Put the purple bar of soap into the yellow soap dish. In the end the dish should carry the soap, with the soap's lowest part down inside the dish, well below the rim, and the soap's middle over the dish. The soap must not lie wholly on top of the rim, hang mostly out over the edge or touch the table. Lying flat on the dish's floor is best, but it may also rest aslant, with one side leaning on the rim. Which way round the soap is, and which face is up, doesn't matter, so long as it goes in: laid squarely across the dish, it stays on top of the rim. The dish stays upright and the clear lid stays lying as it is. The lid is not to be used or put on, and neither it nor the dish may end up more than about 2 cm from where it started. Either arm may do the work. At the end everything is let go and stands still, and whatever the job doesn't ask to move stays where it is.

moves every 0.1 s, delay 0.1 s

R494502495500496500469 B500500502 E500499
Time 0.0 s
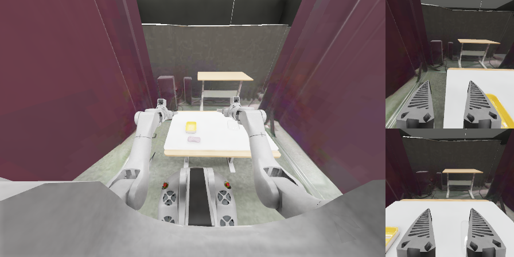C539 R562609440501542591600500499119e551590282 L453612437503544590600498497119e437590282 E500539

R489504490499492499468
R484508484498488498486
R481510481498486498500
R479512478498483498500
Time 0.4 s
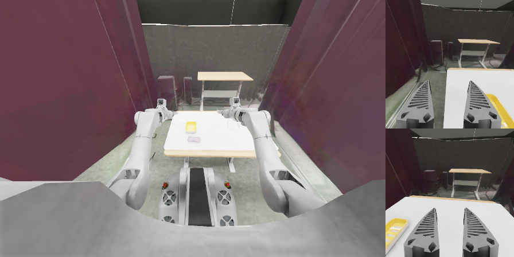C539 R557610436490543590599499512086e556591280 L453612437503544590600498497119e437590282 E500539

R477513476497482498500
R478511476498482497500
R477510476498482497500
R477511476498482498500
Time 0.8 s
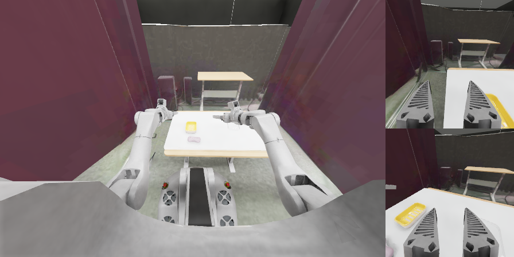C539 R546614426468546583593498537087e568593276 L453612437503545589600498497119e437590282 E500539

R477511477498482498500
R477512477498481498500
R478509478498481498500
R479507479499482497500
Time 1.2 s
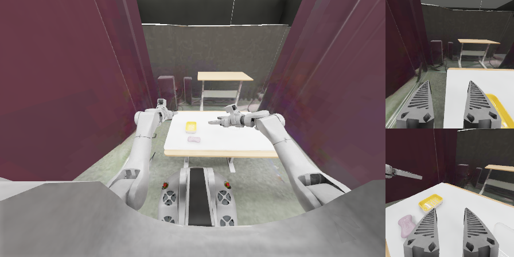C539 R535619416448550569579498561087e578591275 L453612437503545589600498497119e437590282 E500539

R478507480499482497500
R477507479499482498500
R478506480499482498500
R477506480498482498500
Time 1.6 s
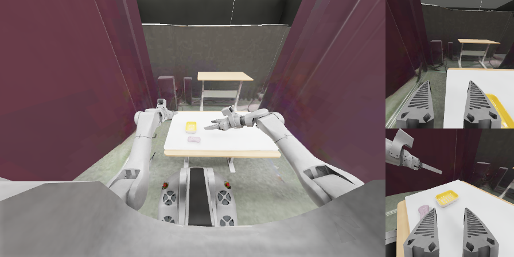C539 R524623406433553552560497580087e584588279 L453612437503545589600498497119e437590282 E500539

R478505481499482498500
R489501491500490499500
R491502493500491499500
R486505487499489499500
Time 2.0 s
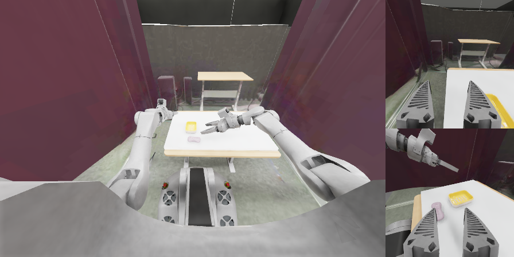C539 R516625399425555536542499591087e585584284 L453612437503545589600498497119e437590282 E500539

R486503489500489499500
R492500495500494499500e506491509
R493500496500495499500e508490508
R497500497501495499500
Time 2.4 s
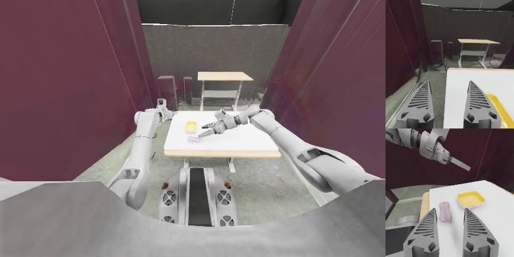C539 R511628394421557525530500595087e585582288 L453612437503545589600498497119e437590282 E500539

R495500496501494500500
R494500495500495500500
R494500496500496499500
R495501497500496499500e506492507
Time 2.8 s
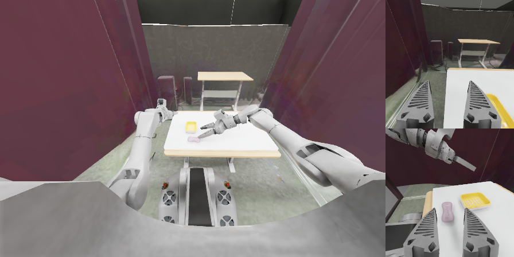C539 R509628392420557520524500597087e585579291 L453612437503545589600498497119e437590282 E500539

R495501497500496500500e507491507
R500497502501498500500
R498498500500498500500
R498500499
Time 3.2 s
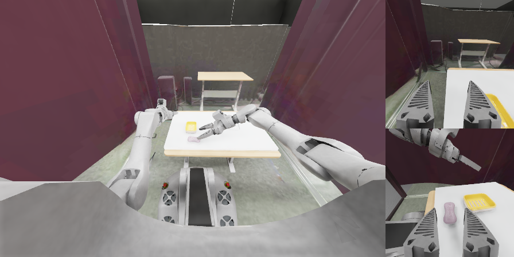C539 R508629390420558515519500598087e587577293 L453612437503545589600498497119e437590282 E500539

R498499500
Re504498500
Re505498499
R502498502
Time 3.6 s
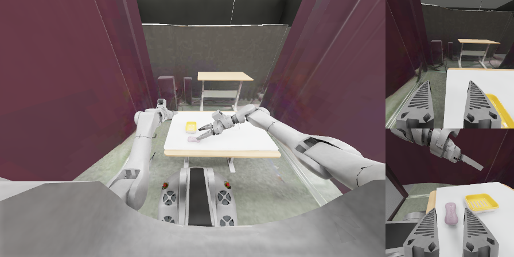C539 R507629390419557514518501598087e586576294 L453612437503545589600498497119e437590282 E500539

hold
hold
hold
hold
hold
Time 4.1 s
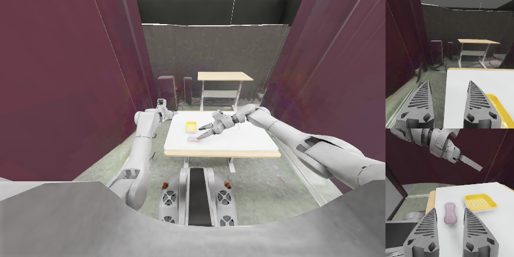C539 R507629390419557514518500598087e587576294 L453612437503545589600498497119e437590282 E500539

R495508501501499499494
R489516502501498499494
R485519502500498500488
R485516503500498500491
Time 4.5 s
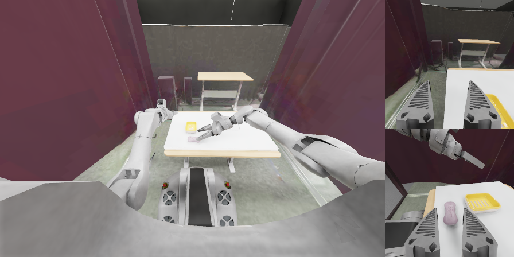C539 R505633391420558513516500599078e584576295 L453612437503545589600498497119e437590282 E500539

R487514502
R492507501e498496504
R494507501e501496503
R497504505
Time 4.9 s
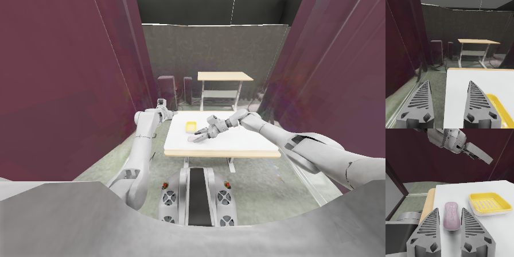C539 R500638391419558512515500599071e580576297 L453612437503545589600498497119e437590282 E500539

R495505503
R493505500
R495505500
R495505500
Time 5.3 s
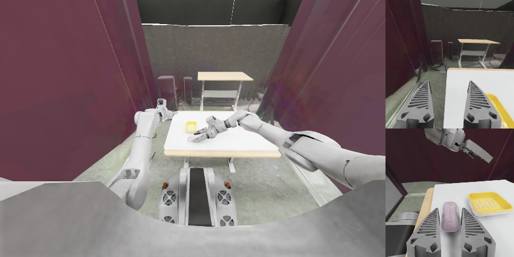C539 R499640392419558512515500599071e579576298 L453612437503545589600498497119e437590282 E500539

R495506500
R495505500
R497503500500499500494
R499502500500499500494e503497501
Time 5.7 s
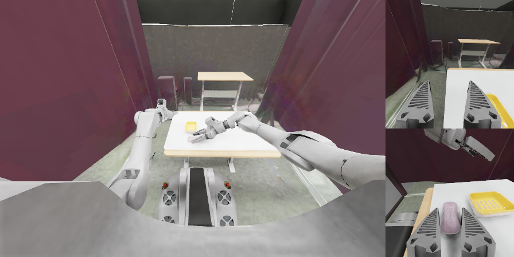C539 R497642392419558512515500599069e577576299 L453612437503545589600498497119e437590282 E500539

R499501499500500499488e505498500
R502497503501501500488
R502500500500500500488
R502503499500500499488
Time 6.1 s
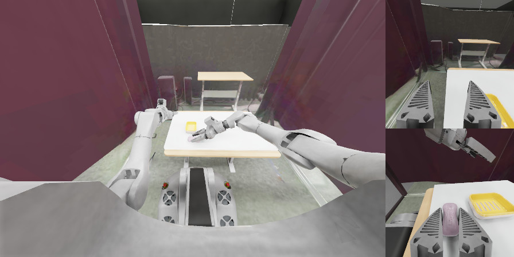C539 R497642392419558512515499599050e578575299 L453612437503545589600498497119e437590282 E500539

R499500499500500500488
R500500500500500500488
R501501500500500500488
R501501500500500500494
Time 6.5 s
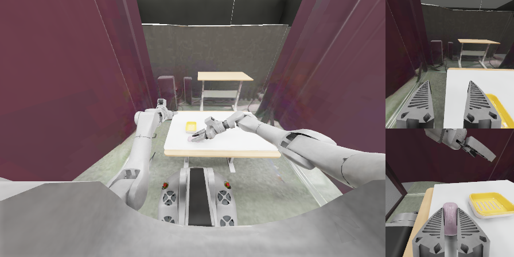C539 R497642392419558512514499599039e578575299 L453612437503545589600498497119e437590282 E500539

R501501500500500500494
R501501500500500499494
R501501500500500499504
hold
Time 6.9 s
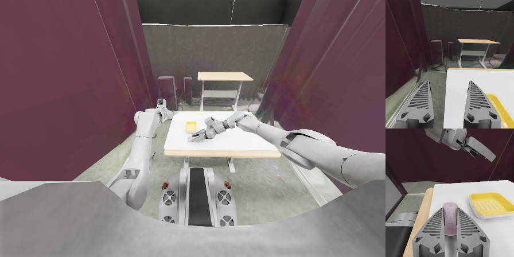C539 R497642392419557512514499599039e578575299 L453612437503545589600498497119e437590282 E500539

hold
hold
R501490500500502500500
R500478501500503500500
R498470504500508501500
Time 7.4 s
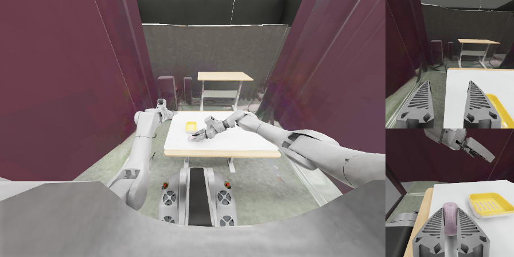C539 R497639392420559513516499599039e580575298 L453612437503545589600498497119e437590282 E500539

R497469507500513501500
R498478505499516500500
R497484505499517500500
R496490504499517501500
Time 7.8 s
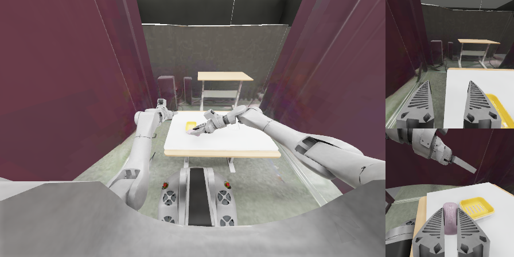C539 R497628397424558530535498594039e588577292 L453612437503545589600498497119e437590282 E500539

R495493504499517501500
R494497503498517501500
R491497503498517502500
R491498504499518502500
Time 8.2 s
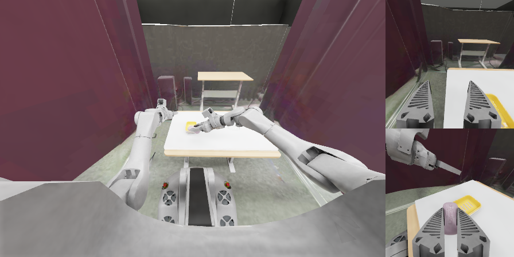C539 R497625402435559549559498581039e586582286 L453612437503545589600498497119e437590282 E500539

R490499503499517502500
R488500502499517502500
R489500504499517502500
R488500504499517503500
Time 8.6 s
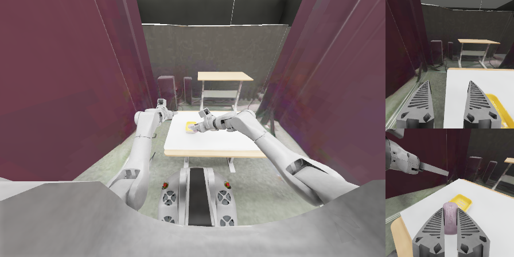C539 R497625407451558565578497562039e574589281 L453612437503545589600498497119e437590282 E500539

R490500506499517502500
R490501506499517502500
R491501506500517502500
R491502507500518502500
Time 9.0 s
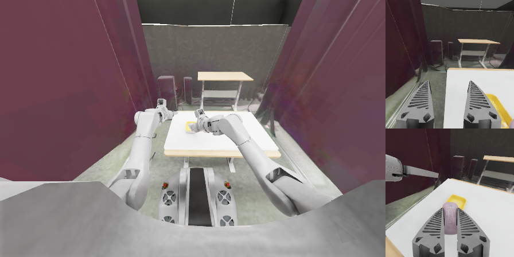C539 R496625411469558575592497540039e556593277 L453612437503545589600498497119e437590282 E500539

R491502508500518503500
R490500508500516503500
R492500506500514503500
R493500506500512503500
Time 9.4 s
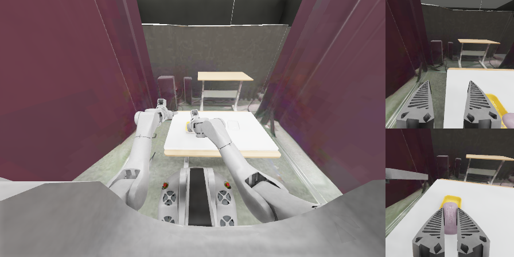C539 R495627414488558581599498517039e539591273 L453612437503545589600498497119e437590282 E500539

R495500506500511502500e481491503
R496500506500510502500e484490505
R494497507501510502500
R495497506501509501500
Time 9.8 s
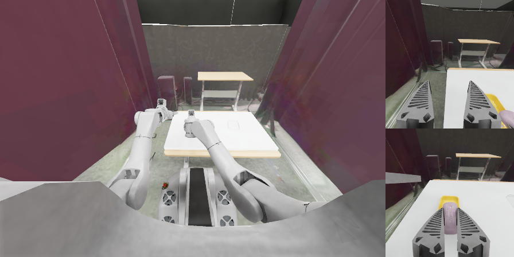C539 R495628416500558581600498501039e530587273 L453612437503545589600498497119e437590282 E500539

R495497503500504502500
R496496502
R498497502
R497498501
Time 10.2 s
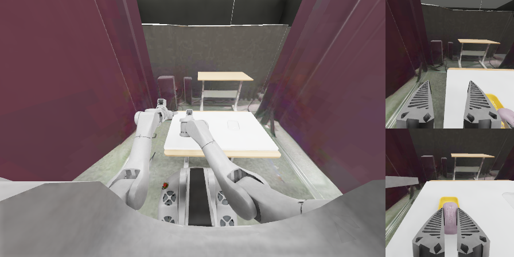C539 R494628418505558581600499495039e526585274 L453612437503545589600498497119e437590282 E500539

R498498500
R498499500
hold
hold
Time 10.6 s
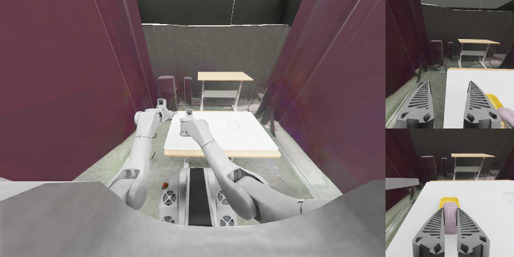C539 R494628418504558581600499495039e526584274 L453612437503545589600498497119e437590282 E500539

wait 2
R500502514
R501504528
R501505532
R500506528502501500500
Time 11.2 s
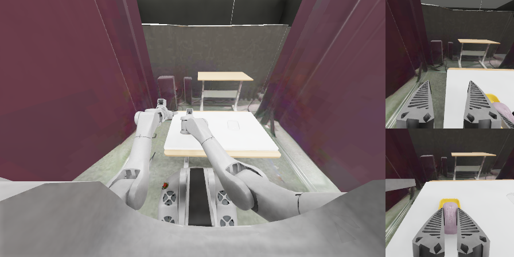C539 R494630424504559581600500495039e526582279 L453612437503545589600498497119e437590282 E500539

R501510520
R502512514e507495514
R502513508e509498511
R507511506
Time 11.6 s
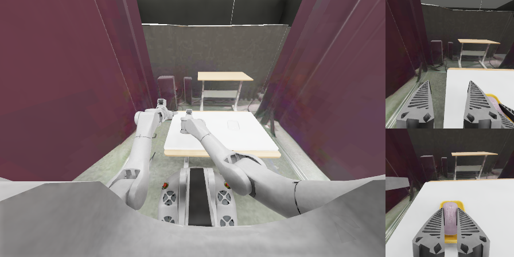C539 R493635431503558581600501495039e526578285 L453612437503545589600498497119e437590282 E500539

R505508503
R501506501
R500502501500500499514
R500499501500500499510
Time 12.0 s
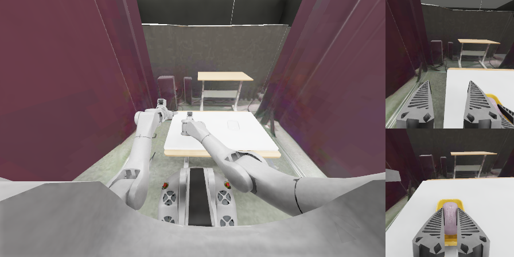C539 R494639432505558581600501494041e528578287 L453612437503545589600498497119e437590282 E500539

R500498501501499499506e504502501
Re505502501
R504499500
R502499500
